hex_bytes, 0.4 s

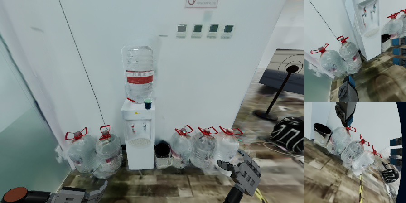R 507 673 445, -12 71 69, -99 -5 -12, 140, tips -101 -34 149, -162 -198 129, -134 -218 125, -105 -236 123. L -443 780 340, -29 38 88, 95 6 29, 144, tips -104 36 147, -157 205 127, -127 222 126, -95 235 127. Base. Head 0 26. Camera 1313, 0 44 90, 100 0 0

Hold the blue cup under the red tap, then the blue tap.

80080080080080080003480080080080080080080080080080080080080080080080080080000E8008008008008008008008008008008008008F580C804800800
